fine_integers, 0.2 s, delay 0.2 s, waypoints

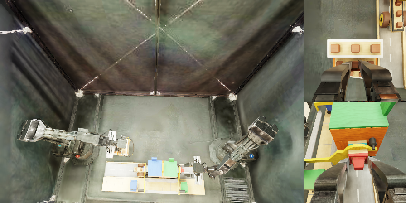R -122 -168 114, 1 87 -49, 100 -1 0, 31. L 1 212 127, 4 -42 -91, -100 1 -6, 13. Camera -224 7 1240, 44 1 -90, 3 -100 0
-12212,-16768,11425,-15835,-15691,-9344,3057,136,21231,12675,19773,-20309,4887,1325

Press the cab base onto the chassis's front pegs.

-11986,-17102,10757,-15968,-15860,-9229,0,-5337,17720,14261,19305,-20476,4933,0
